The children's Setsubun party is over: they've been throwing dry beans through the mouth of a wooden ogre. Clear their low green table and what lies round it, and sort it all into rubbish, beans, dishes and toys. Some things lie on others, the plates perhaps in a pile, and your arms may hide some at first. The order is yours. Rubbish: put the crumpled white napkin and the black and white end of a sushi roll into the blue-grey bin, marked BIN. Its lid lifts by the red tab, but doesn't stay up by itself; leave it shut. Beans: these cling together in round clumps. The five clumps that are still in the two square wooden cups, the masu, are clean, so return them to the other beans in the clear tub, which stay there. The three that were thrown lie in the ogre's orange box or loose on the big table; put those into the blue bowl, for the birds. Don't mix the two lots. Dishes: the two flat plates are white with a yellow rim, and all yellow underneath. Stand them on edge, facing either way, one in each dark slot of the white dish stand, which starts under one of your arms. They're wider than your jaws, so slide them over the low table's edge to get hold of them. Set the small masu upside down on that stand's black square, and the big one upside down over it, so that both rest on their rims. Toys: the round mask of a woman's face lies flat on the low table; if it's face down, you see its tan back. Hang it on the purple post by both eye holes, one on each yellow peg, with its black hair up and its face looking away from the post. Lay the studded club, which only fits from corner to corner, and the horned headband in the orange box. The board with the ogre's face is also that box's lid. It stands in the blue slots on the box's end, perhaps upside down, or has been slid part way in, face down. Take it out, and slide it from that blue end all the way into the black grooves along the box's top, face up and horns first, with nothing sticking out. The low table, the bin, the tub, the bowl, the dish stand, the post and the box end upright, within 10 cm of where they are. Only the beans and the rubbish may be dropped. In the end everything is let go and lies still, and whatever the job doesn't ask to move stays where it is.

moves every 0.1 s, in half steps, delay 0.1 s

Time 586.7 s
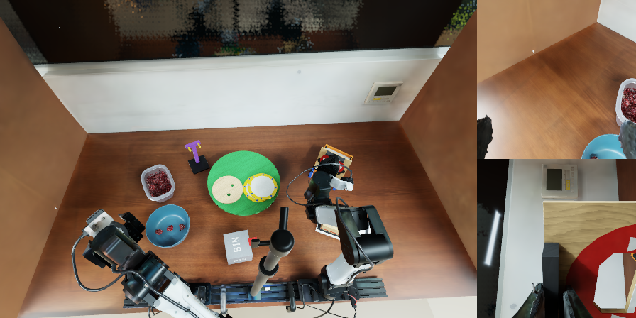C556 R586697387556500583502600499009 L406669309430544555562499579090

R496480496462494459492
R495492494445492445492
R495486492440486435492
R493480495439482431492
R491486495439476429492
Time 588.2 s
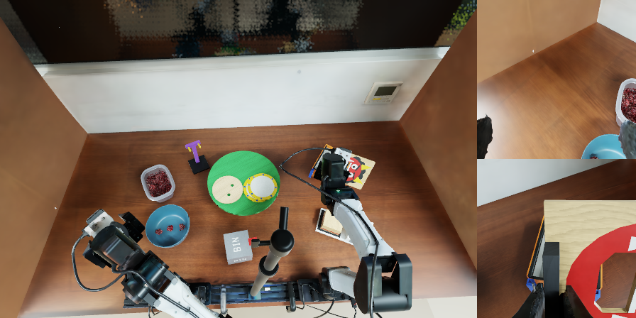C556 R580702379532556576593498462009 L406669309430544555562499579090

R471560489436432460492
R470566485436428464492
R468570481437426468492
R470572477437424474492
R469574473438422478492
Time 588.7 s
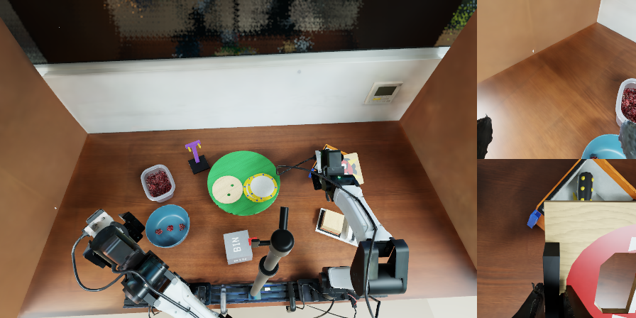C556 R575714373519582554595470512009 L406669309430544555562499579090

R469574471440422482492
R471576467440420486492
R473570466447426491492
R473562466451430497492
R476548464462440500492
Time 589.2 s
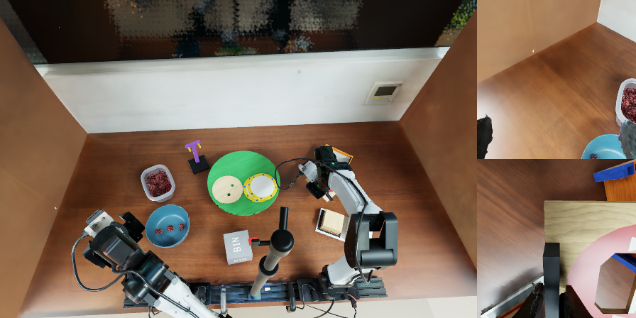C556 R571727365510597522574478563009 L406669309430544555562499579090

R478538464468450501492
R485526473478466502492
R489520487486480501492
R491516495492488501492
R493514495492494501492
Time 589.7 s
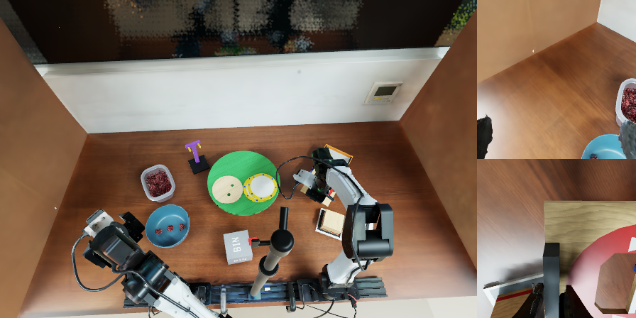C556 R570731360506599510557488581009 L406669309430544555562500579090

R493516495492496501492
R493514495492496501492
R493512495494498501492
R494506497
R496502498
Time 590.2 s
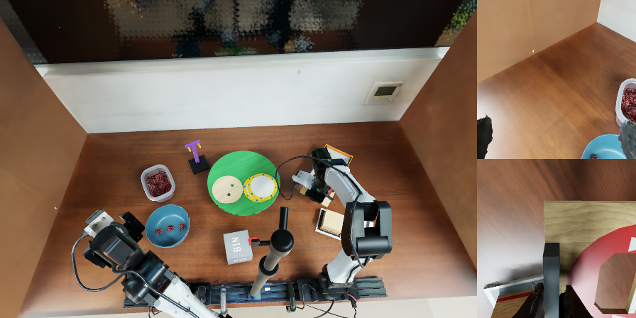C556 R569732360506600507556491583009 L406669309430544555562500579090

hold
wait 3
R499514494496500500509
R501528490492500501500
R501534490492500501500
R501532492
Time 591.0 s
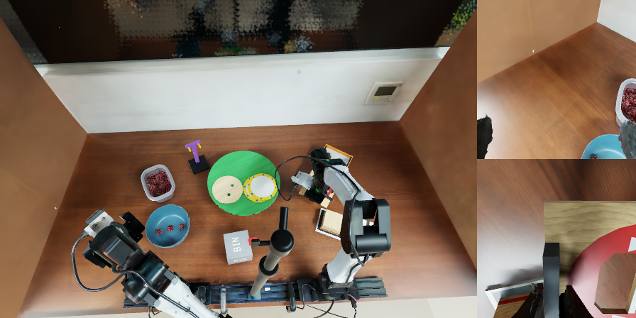C556 R569734360506600505555493583009 L406669309430544555562500579090

R501528492498502502500
R501526488
R501522490498500500500
R504516496502500500500
R503514492
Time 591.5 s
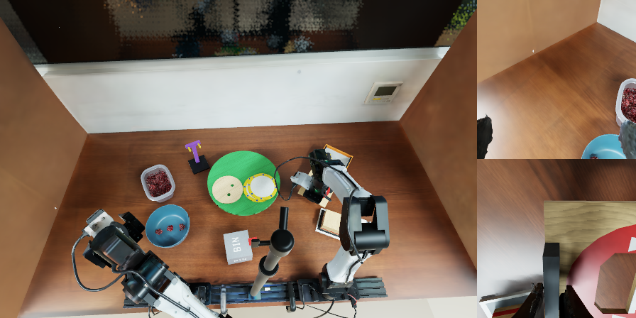C556 R568736361505600507555492583009 L406669309430544555562500579090

R503514488
R505512487
R505510487
R505510487
R503510488
R503508490
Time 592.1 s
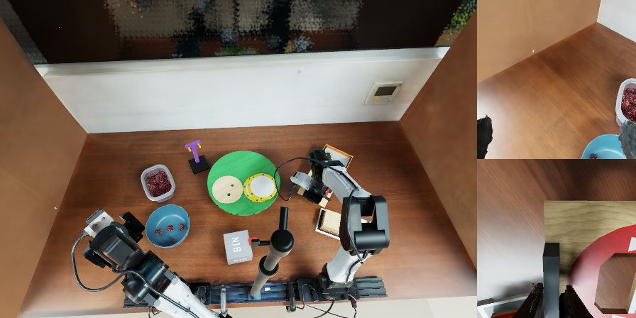C556 R568737361505600507555491583009 L406669309430544555562500579090

R503504494
R503502494
R502500496
R502498496
R502498496
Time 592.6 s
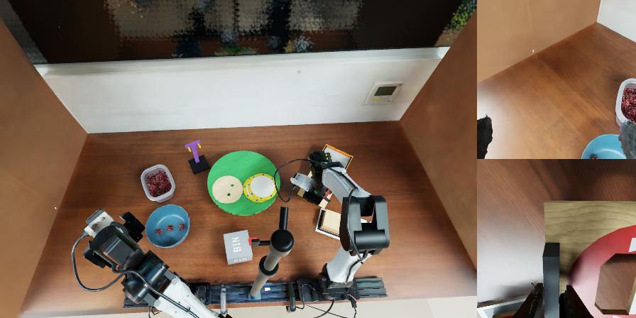C556 R568738361505600507555492583009 L406669309430544555562500579090

R502498496
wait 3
R503500506
R505500510
R507500513
R508500517
R510500521
R512498525
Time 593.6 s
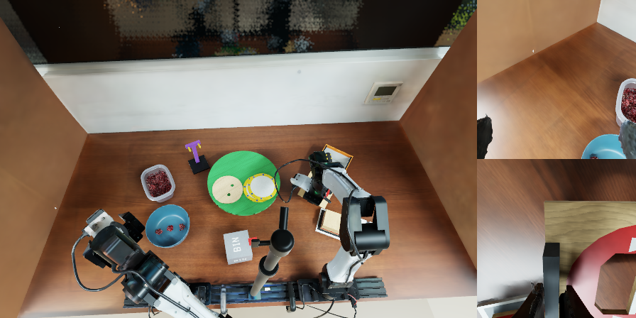C556 R568738361505600507555491583009 L406669309430544555562500579090

R513496531
R513494533500502502500
R511492533498502502500
R511492533498502502500
R511490527496502504500
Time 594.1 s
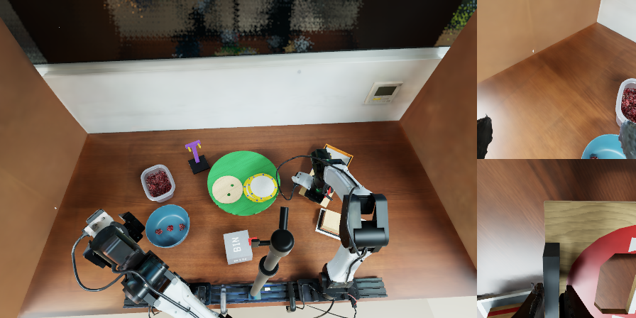C556 R570737362504600504555494584009 L406669309430544555562500579090

R510488521496500504500
R508492521
R506496524
R506498526
R506498524
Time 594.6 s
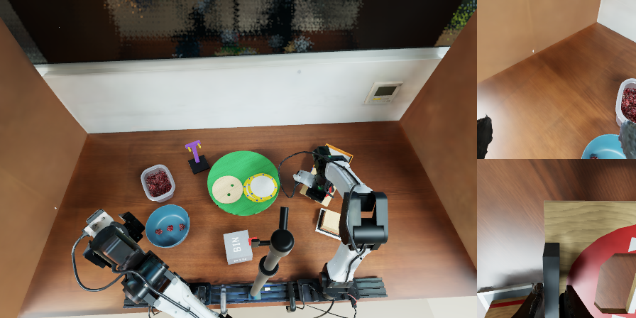C556 R570736362503600501555498584009 L406669309430544555562500579090

R504498524
R504498524
R504498520
R503498514
R501498508
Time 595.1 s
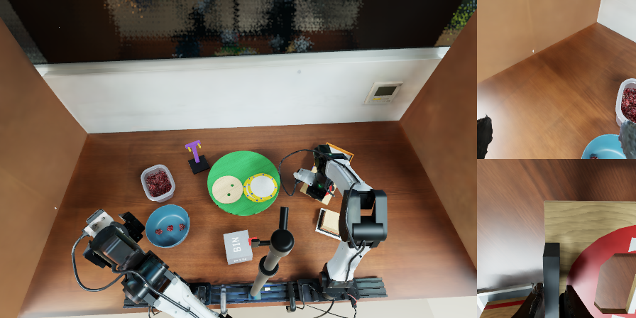C556 R571736364502600501555498584009 L406669309430544555562500579090

R501498506
hold
hold
hold
hold
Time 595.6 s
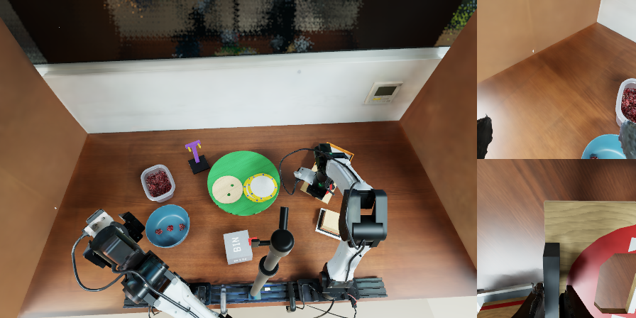C556 R571735365502600502555497584009 L406669309430544555562500579090

hold
R493502485500500500490
R487502473
R491498473504498498491
R495490472507500493492
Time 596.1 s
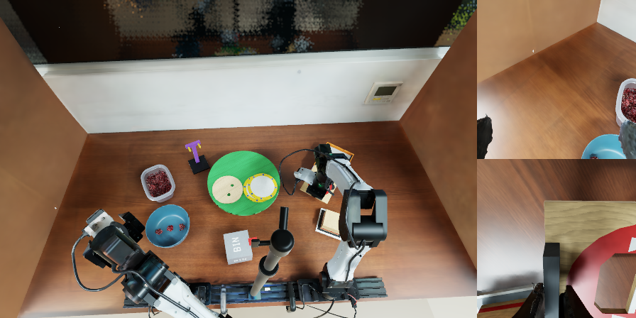C556 R571736365502600503555496584009 L406669309430544555562500579090

R496490478507500493492
R496490482506500495492
R498494484
R498496482
R498496484
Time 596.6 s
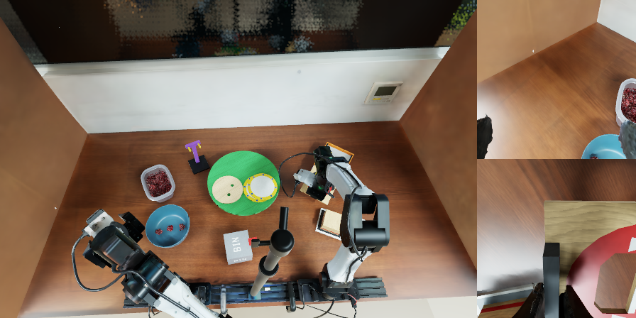C556 R571735364503600507554493584009 L406669309430544555562500579090

R498496484
R499494488
R499496492
R500500496
hold
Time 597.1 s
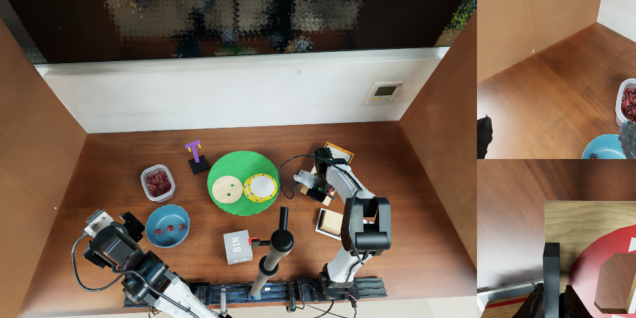C556 R571734362504600507554492584009 L406669309430544555562500579090

hold
hold
hold
R498508502496500500509
R495514509
R496522502494502499500
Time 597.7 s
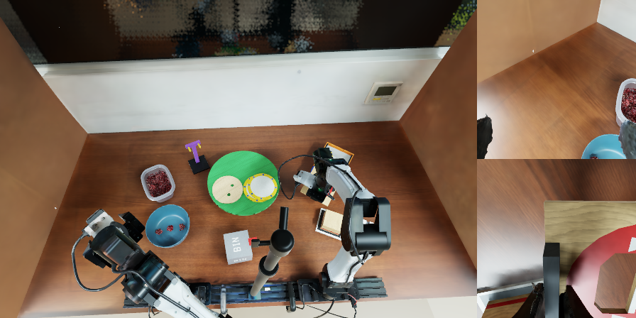C556 R570735362504600507554492584009 L406669309430544555562500579090

R498528496492502499500
R500528498492502499500
R502528498494502501500
R500522504498502500500
R501516508500500500500
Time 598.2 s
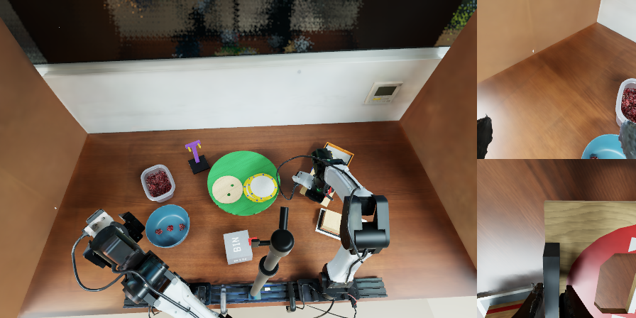C556 R570736362505600506555492583009 L406669309430544555562500579090

R501514506
R500514504
R500514500
R500514500
R500514500
R500514500
R500514500
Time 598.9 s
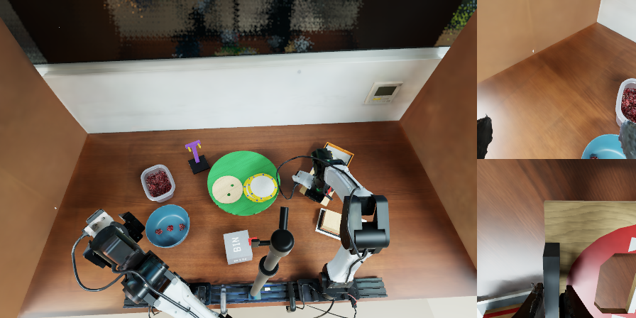C556 R570737363505600508555491583009 L406669309430544555562500579090

R500510500
R500504500
hold
hold
R503504506
R505504512
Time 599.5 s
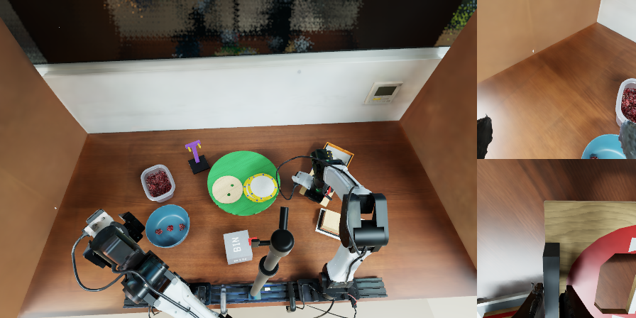C556 R570738363505600506555492583009 L406669309430544555562500579090

R508502517
R508494521
R508490523504500502509
R510486525
R512482525
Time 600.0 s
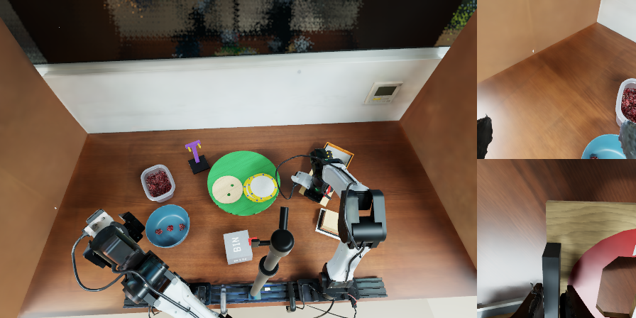C556 R570740364505600505555493583010 L406669309430544555562500579090

R513478527502500502500
R512476523500498504500
R512474523
R510474517501498506500
R507472511499498506500
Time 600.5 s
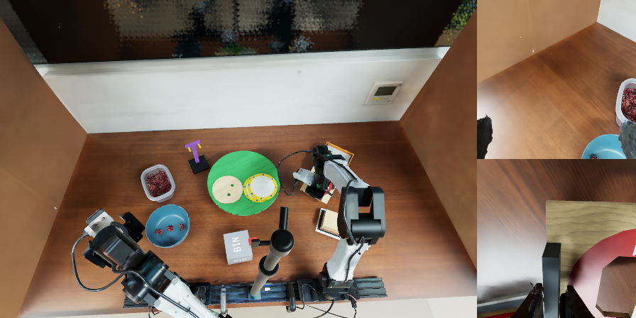C556 R572739366505600503556495583010 L406669309430544555562500579090

R505476510501496506500
R503480512503498506500
R503484512
R503484512
R503484512
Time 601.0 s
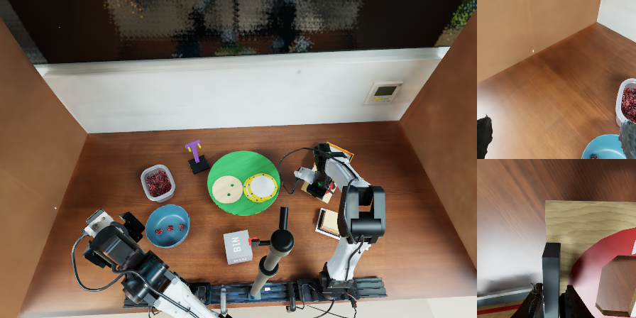C556 R572738366504600501556497583010 L406669309430544555562500579090

R503484512
R501486510
R501492506
R498494504
R498496502
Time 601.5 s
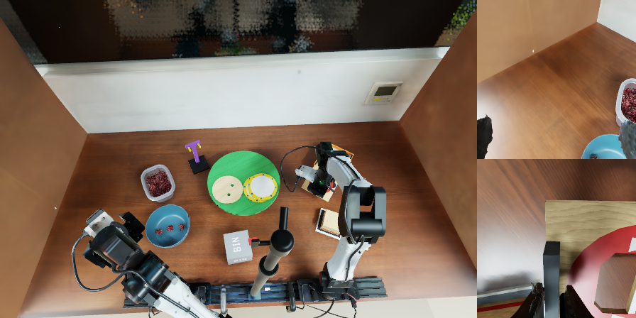C556 R573736367502600502556497583010 L406669309430544555562500579090

hold
hold
hold
R495498490500498500490
R490498479
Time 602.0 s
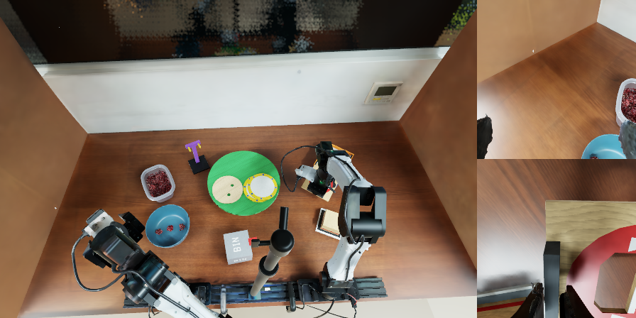C556 R573736368502600503555497583009 L406669309430544555562500579090

R490494481504498496491
R494490482509498493491
R496492484507498493492
R499494488505500493492
R499494490503500494492
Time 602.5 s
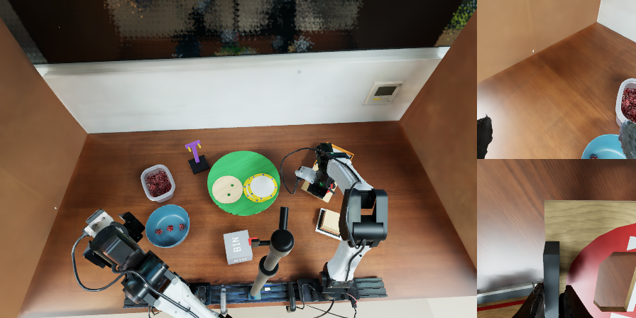C556 R572735366502600504555495583009 L406669309430544555562500579090

R499494492504500496492
R499494492504500496492
R499494492504500496492
R499494494
R500494498
R502496500
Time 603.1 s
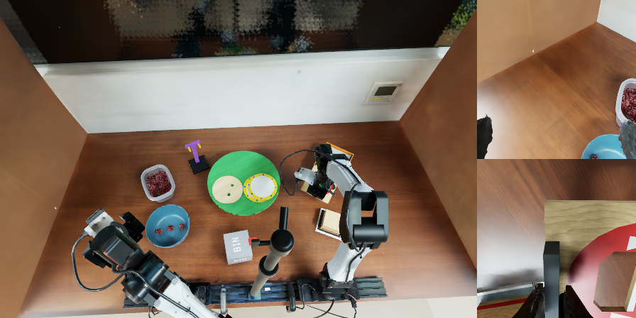C556 R572735365503600505554494584009 L406669309430544555562500579090

R504498502
R504500500
R504500500
hold
hold
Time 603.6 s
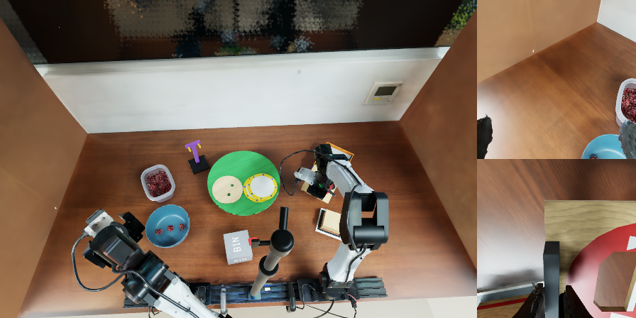C556 R572735365503600506554493584009 L406669309430544555562500579090

hold
hold
hold
R501506492500500500509
R500512482498498500500
R498518484
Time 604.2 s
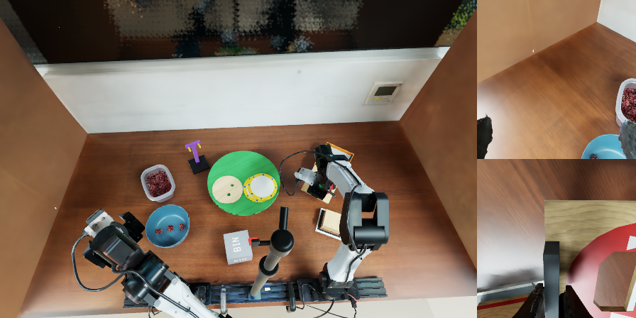C556 R572735364504600506554493584009 L406669309430544555562500579090

R497524490494498501500
R498520496496498502500
R496516502498498502500
R496514500
R496514498
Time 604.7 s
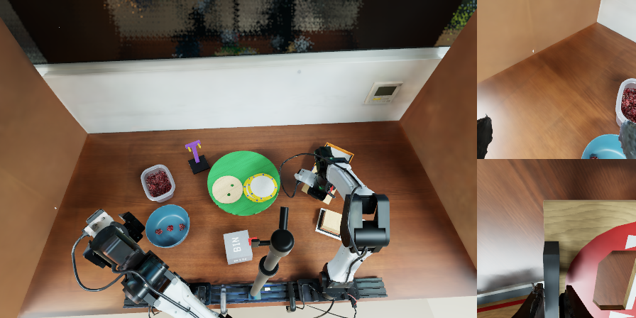C556 R572736364505600508554490583009 L406669309430544555562500579090

R496514496
R496514496
R496514496
R496512496
R496512496
R496512496
R496512496
R498510496
R498508498
R498506498
R498504498
